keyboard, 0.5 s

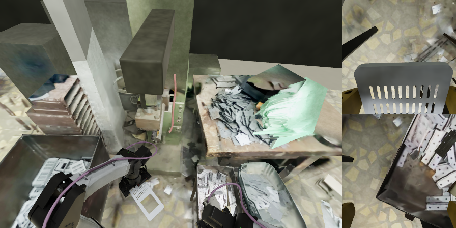R 183 810 150, -17 93 34, 92 3 38, 93. L -152 776 278, -2 100 -2, 74 2 67, 83. Camera 822, 1 72 70, 100 -1 0

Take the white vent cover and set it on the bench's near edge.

R> a42 r17 s24 i3 q7 j1 L> d70 f9 s18 e6 x14
